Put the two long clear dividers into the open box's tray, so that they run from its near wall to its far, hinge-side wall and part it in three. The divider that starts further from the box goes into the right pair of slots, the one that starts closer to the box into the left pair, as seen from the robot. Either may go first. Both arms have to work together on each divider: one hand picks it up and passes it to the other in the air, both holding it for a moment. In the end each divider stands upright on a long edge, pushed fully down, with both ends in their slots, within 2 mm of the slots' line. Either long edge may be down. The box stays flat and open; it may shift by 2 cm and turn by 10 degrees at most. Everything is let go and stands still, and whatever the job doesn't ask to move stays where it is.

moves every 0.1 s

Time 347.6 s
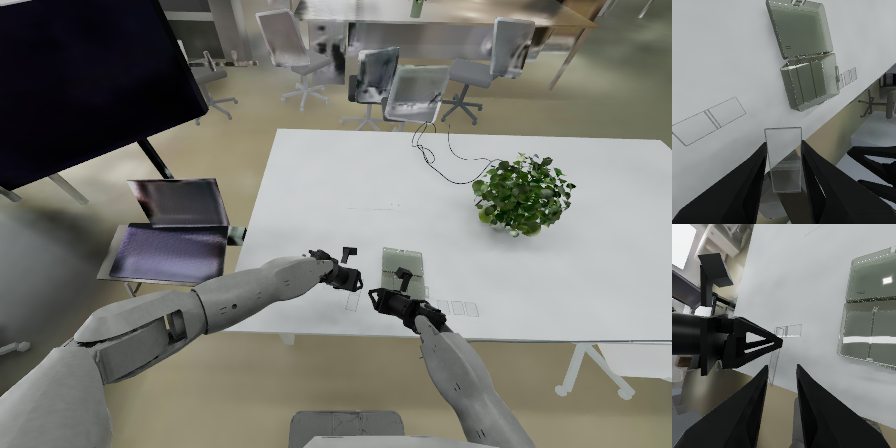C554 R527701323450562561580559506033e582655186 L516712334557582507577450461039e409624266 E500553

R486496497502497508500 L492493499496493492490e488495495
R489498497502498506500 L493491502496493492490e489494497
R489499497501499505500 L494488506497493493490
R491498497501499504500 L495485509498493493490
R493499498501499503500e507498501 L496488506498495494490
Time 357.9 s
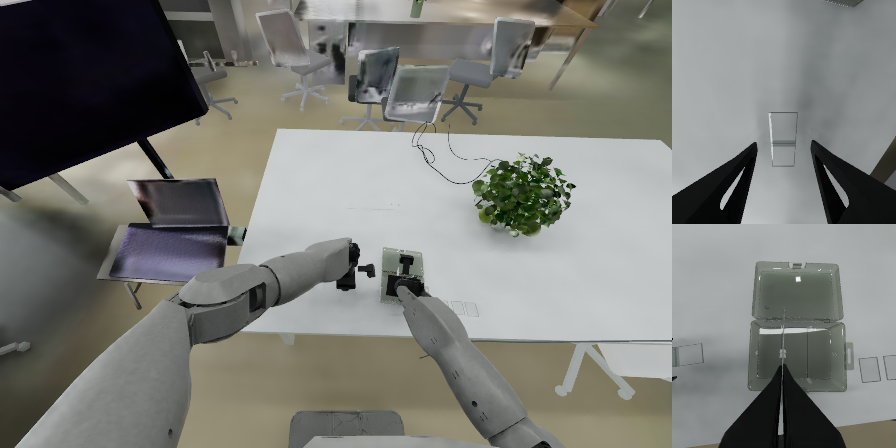C554 R555721339509587549598500482001e584656211 L507735347500600499499499400063e443624281 E500553

R499507497
R497508498
R495508498
R495506499e502498503
R497504498e503498502
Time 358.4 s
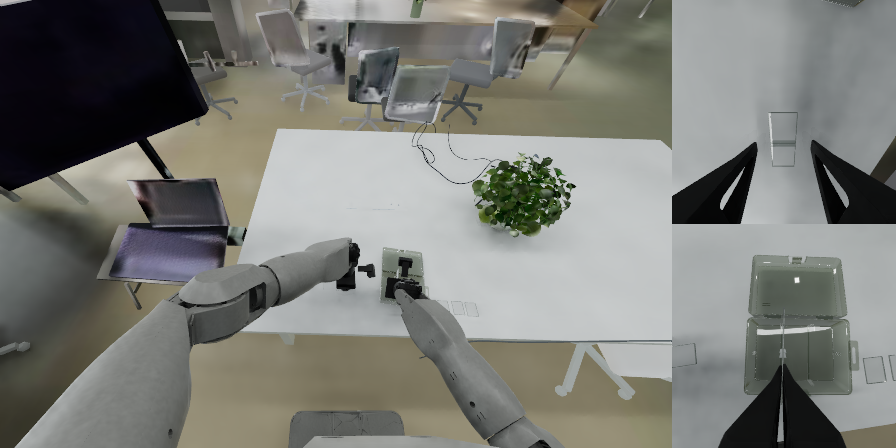C554 R554725338510587549598499482001e584656211 L507735347500600499499499400063e443624281 E500553

R498502498
R501501498
R501501498
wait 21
R500495501
R500492501
R500492501
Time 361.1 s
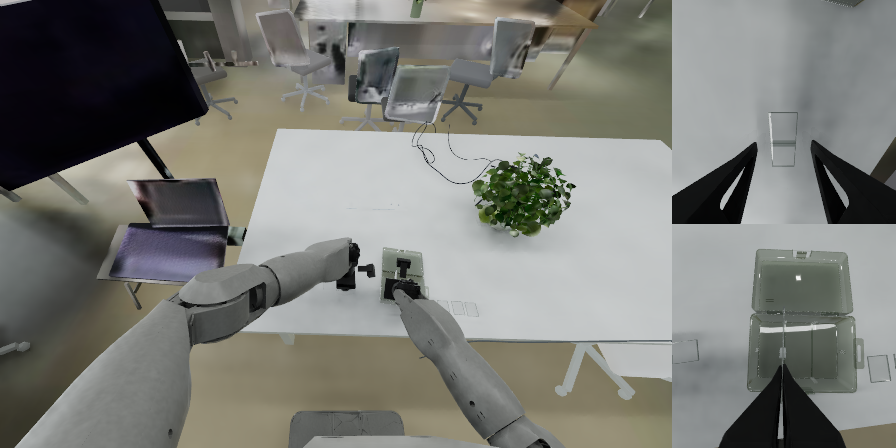C554 R553725337509588547598499483001e585656212 L507735347500600499499499400063e443624281 E500553

R500492500
R499489500
R499488499
R499489498
R500492498
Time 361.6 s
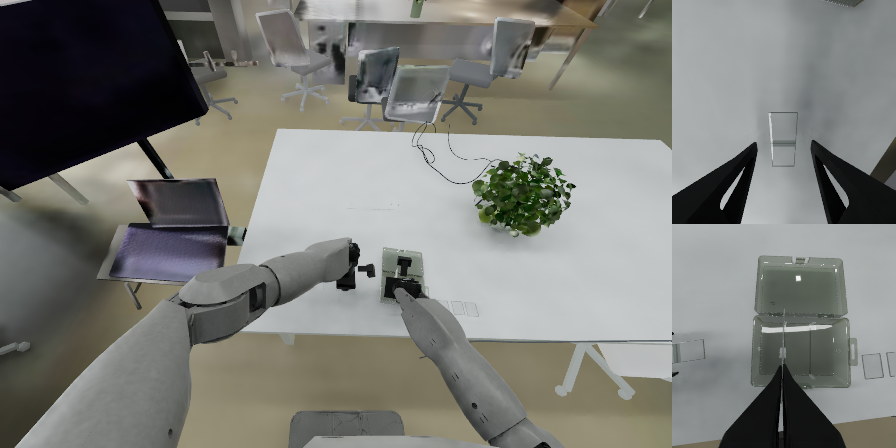C554 R553722337509587548598500483001e585656211 L507735347500600499499499400063e443624281 E500553

R500494499
R501496500
R501496500
R501496501
R501496501
R501497501
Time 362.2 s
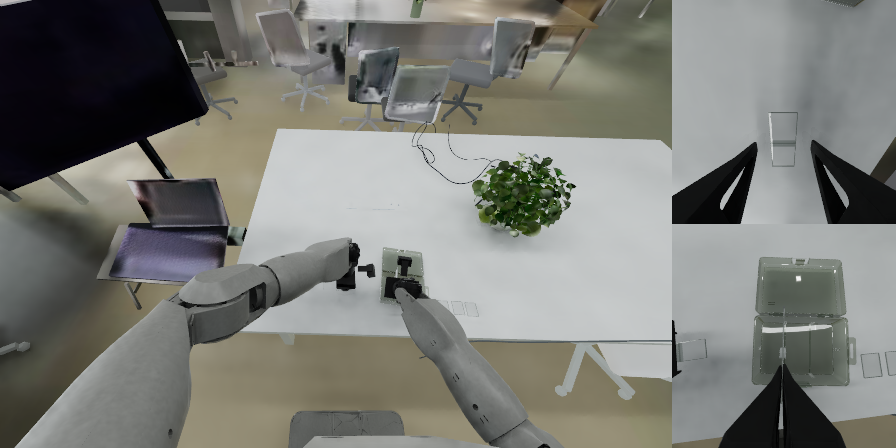C554 R553721337509587548598500483001e585656210 L507735347500600499499499400063e443624281 E500553

R501498500
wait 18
R502500501497499501500
R504501501493499501500
R507502503492500501500
R504499505496500501500
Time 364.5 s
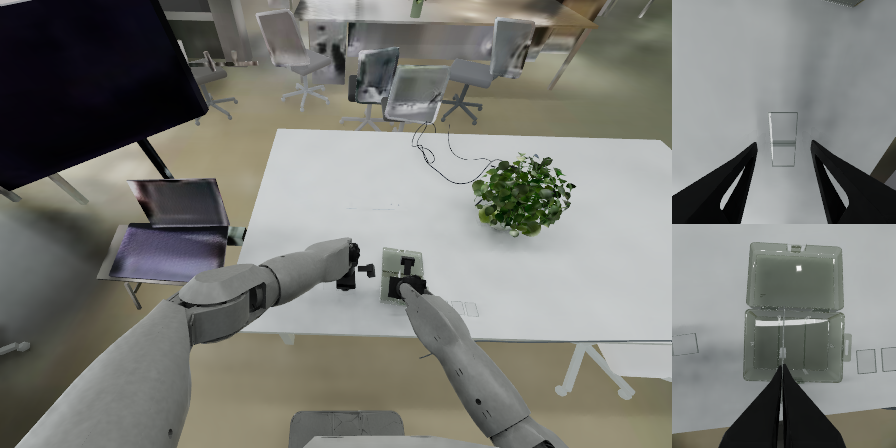C554 R556722336508591541599499483001e585655212 L507735347500600499499499400063e443624281 E500553

R498500505
R494504502
R492507501e504497506
R492506501e504497507
R495503503
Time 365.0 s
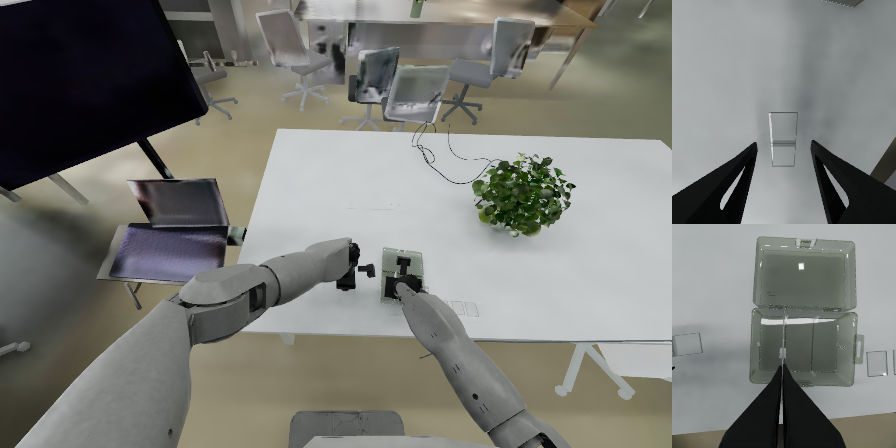C554 R553724336506591540599500484001e585655214 L507735347500600499499499400063e443624281 E500553

R500501502
R502501501
hold
hold
hold
hold
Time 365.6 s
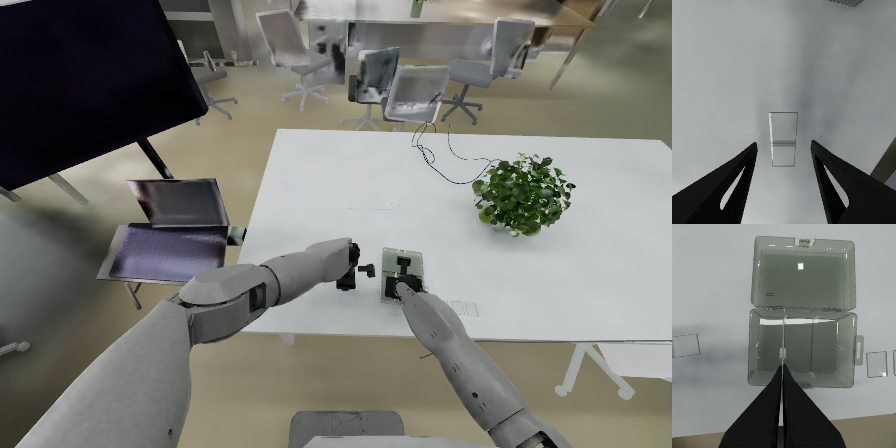C554 R553725337507591540599500484001e585655214 L507735347500600499499499400063e443624281 E500553

hold
hold
R500498501
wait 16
R502499500
R506499500500501500499
R508499500
R503500501
R497501501
